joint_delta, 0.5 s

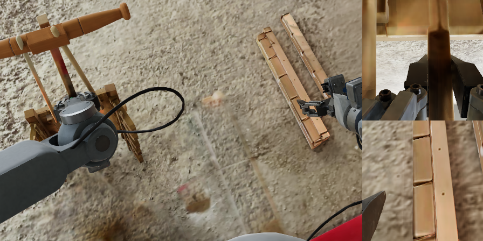R joints -69 46 23 66 39 -19 -14, 476 -523 105, 67 1 -74, 2 -100 0, 85. L joints -5 -62 70 -93 70 0 68, 600 68 286, 69 6 -72, -5 100 4, 17. Camera 91 -2 1195, 37 -14 -92, -35 -94 0

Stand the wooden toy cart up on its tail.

R500500500500500500500499 L501499501500500502502513
